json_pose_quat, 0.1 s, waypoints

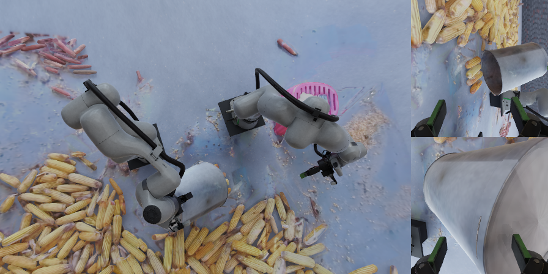R 340 -193 416, -2 23 -97, 13 -96 -23, 86. L 440 462 264, 13 -90 -41, -4 -42 91, 86. Camera 307 -56 1672, -18 6 -98, 32 95 0
{"right": {"position": [0.340, -0.193, 0.416], "rotation": [0.116, -0.991, -0.068, 0.000], "gripper": 0.086}, "left": {"position": [0.440, 0.462, 0.264], "rotation": [0.537, 0.841, 0.017, 0.064], "gripper": 0.086}}

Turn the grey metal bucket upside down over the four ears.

{"right": {"position": [0.338, -0.194, 0.410], "rotation": [0.103, -0.992, -0.067, 0.007]}, "left": {"position": [0.437, 0.489, 0.254], "rotation": [0.536, 0.843, 0.016, 0.041]}}
